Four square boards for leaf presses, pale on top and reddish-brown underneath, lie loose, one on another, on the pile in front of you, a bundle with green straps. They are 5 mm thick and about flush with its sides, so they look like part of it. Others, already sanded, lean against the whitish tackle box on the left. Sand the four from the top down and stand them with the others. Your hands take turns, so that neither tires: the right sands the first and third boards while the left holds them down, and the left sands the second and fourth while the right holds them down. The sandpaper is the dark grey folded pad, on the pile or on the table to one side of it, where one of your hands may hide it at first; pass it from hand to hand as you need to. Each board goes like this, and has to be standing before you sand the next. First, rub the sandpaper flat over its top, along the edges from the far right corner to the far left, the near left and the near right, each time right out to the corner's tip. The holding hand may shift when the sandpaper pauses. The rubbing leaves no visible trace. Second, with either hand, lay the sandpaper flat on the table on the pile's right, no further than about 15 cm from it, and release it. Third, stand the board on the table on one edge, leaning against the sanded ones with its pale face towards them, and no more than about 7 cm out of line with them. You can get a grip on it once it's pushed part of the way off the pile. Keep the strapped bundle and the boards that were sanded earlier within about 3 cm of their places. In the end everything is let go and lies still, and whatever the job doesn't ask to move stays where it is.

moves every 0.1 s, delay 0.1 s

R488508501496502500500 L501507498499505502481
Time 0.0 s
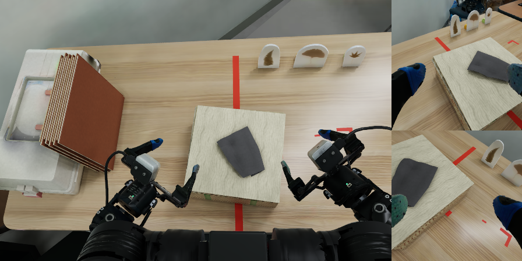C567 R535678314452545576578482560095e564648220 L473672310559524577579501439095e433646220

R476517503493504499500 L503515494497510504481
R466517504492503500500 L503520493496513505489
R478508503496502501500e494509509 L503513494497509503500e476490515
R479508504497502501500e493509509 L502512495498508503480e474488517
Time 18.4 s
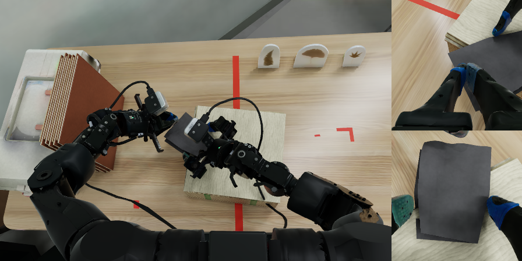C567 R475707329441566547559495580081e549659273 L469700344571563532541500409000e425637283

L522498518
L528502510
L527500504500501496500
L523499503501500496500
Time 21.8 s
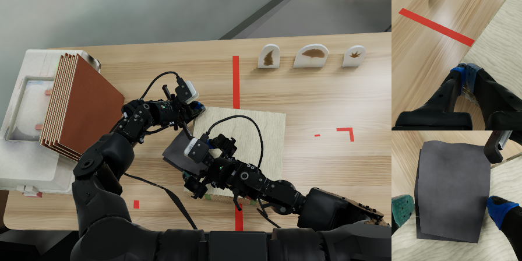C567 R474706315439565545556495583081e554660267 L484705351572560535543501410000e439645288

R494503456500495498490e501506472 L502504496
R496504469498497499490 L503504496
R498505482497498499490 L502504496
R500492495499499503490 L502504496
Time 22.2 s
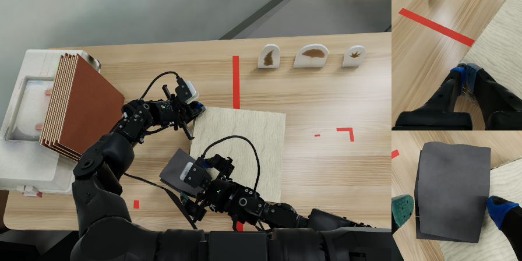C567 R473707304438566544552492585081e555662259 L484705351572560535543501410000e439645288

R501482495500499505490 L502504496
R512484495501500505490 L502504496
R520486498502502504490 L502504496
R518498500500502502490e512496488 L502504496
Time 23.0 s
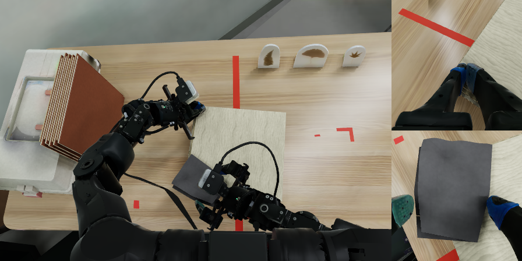C567 R485706298436565542551495586080e565658253 L484705351572560535543501410000e439645288

R529503499499503498490 L502504496
R536503498499503499490 L502504496
R529503500500503498490 L502504496
R528503500500503497490 L502504496
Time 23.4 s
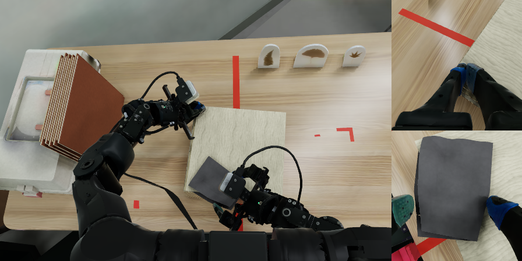C567 R494706297437565542552495585080e573653250 L484705351572560535543501410000e439645288

R536502498500504498490 L502504496
R529502499500503498490 L502504496
R528503499499503497490 L502504496
R535502498499503498490 L502504496
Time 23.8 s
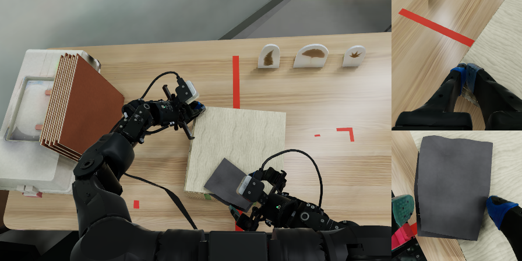C567 R504706295437565544554495584080e579647247 L484705351572560535543501410000e439645288

R528502499500503498490 L502504496
R528502499500503498490 L502504496
R534502498500503498490 L502504496
R527502499500502498490 L502504496
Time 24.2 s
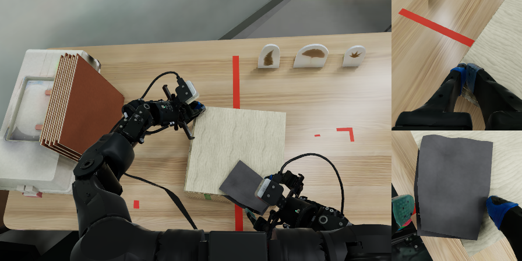C567 R515707293438565544555495583079e584640246 L484705351572560535543501410000e439645288

R524502501500503498490 L502504496
R526502500500503498490 L502504496
R527502500500503498490 L502504496
R518502501 L502504496
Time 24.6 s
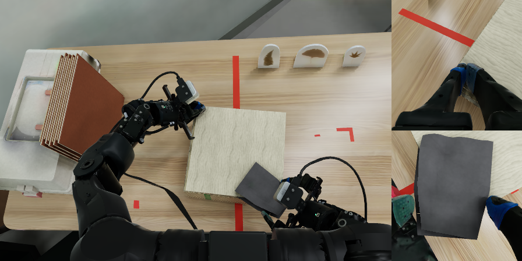C567 R523707291439565545556495583079e587635245 L484705351572560535543501410000e439645288

R509502503502502501490 L502504496
R503499504504501505490 L502504496
R502487504503501503490 L502490496
R501476505e506485497 L502475496
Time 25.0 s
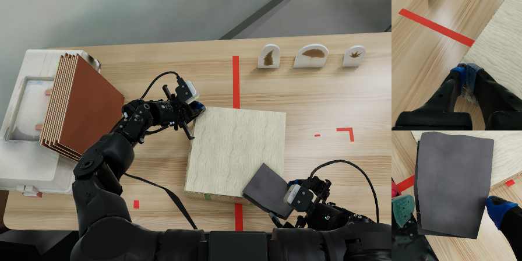C567 R526707290438564546557495582079e588633245 L484705351571561534543501410000e438645288

R496477506502501502490e504489497 L502476498
R489482509504501505490 L506480504503501495500
R488487508504501506490 L508487504503500495500
R489487509504500506490 L507489504502500495500
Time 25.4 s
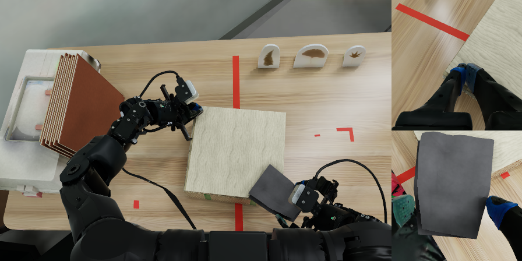C567 R529705289442568545557495582079e590629244 L483703348569565532541501409000e434643286

R489487509504500505490 L505489505502500496500
R490488510505501505490 L505490505502500496500
R492491508504501504490 L504492504501500496500
R496495505 L502495502
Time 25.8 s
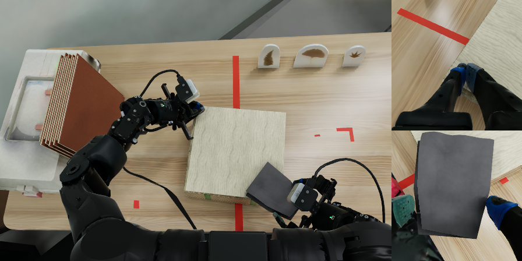C567 R527703290440565546557495582079e590629244 L484701349571563532541501409000e434643286

R498496503 L501497502
R498497502
R499498501
hold
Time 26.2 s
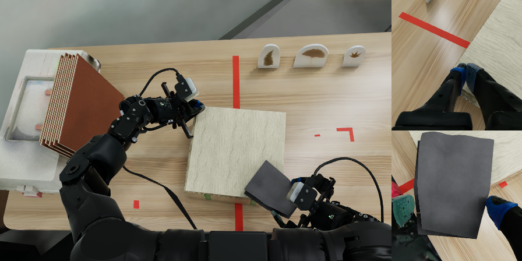C567 R526702291439563547558495582079e590629244 L484700349572562533541500409000e434643286

hold
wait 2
R510499507499507500490 L497491495505502502514
R520498514499515500490 L495482491509503503506
R525499516499518499490 L491487485513505504505
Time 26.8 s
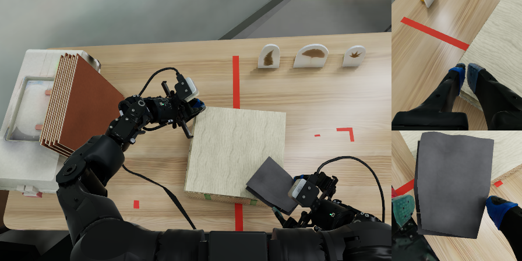C567 R530701295444563554566494575079e590628244 L484696349572560536540507409007e430642284

R523500513497517499490 L492498479515508505500
R523499514498517500490 L492503477515508506506
R524499514498518500490 L491503477515508506505
R525500513498518499490 L492502477516508505508
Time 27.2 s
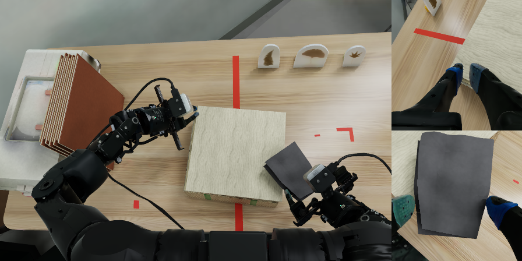C567 R540700302460564566584496555079e590627243 L480695342571556542529531410010e423640277

R525499513498517499490 L491502477516508505506
R524506513498517500490 L492503476515508506508
R523512513498517500490 L491502477515508506505
R521524510498515499490 L493502479513507504507e492500481
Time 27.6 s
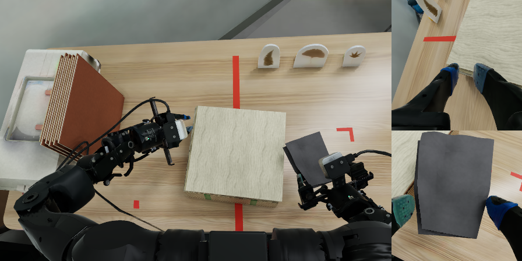C567 R549701308476565572594498533079e589629243 L475695334572551548517554417020e418638270

R519530511499513499490 L493503481511506504505e494501482
R517532508498511499490 L494500485510504503500
R516533507498510499490 L494499486511505503505
R516535507498510499490 L494500486511506503505
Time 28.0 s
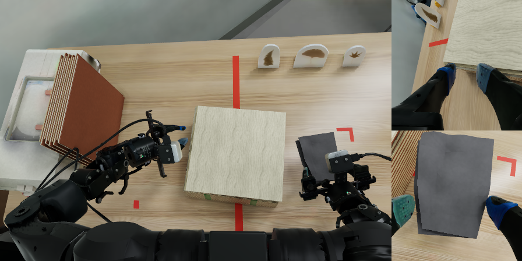C567 R555711312488565575598497518079e585638242 L473695329573547550509565425025e415637266

R515536506498510499490 L494501485510505504500
R512535505498507499490 L492502481512506505506
R509534502499505499490 L492502478515508505505
R506526499e484516501 L491502476515508505507
